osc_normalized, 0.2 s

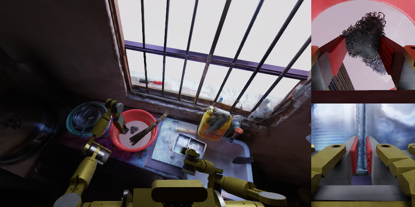R 381 -142 310, 38 -8 -92, -41 -91 -9, 10. L 591 312 241, -1 -14 -99, 100 -8 0, 41. Camera -48 68 1396, 62 0 -78, 0 -100 0

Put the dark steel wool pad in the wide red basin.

[-0.009, -0.144, -0.059, -0.005, 0.008, -0.341, 1.00, -0.001, -0.010, -0.163, -0.012, -0.011, 0.023, 1.00]
